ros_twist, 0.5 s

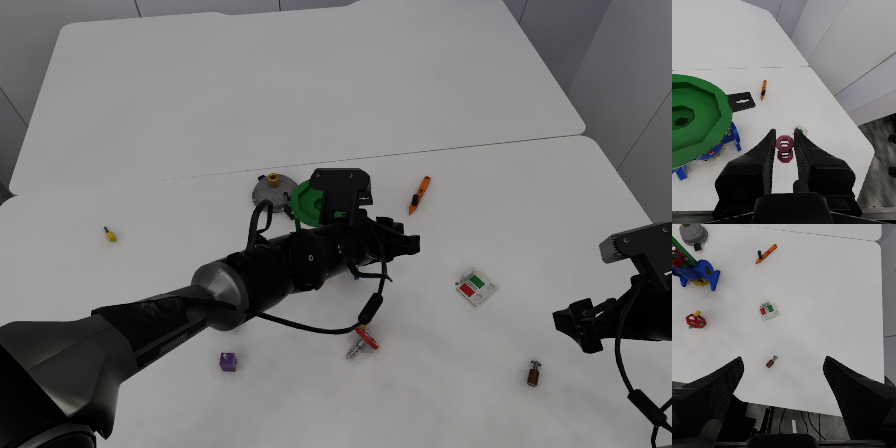R 241 -301 174, 49 9 -87, 18 -98 -1, 99. L 380 -65 175, 54 -61 -58, -46 -79 40, 21. Camera 14 44 688, 60 -6 -80, -10 -99 0

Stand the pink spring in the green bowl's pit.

right_twist: {linear: {x: 0.000, y: 0.000, z: 0.000}, angular: {x: 0.00, y: 0.00, z: 0.00}}
right_gripper: {position: 0.100}
left_twist: {linear: {x: 0.074, y: 0.025, z: 0.091}, angular: {x: -0.08, y: -0.54, z: 0.42}}
left_gripper: {position: 0.000}
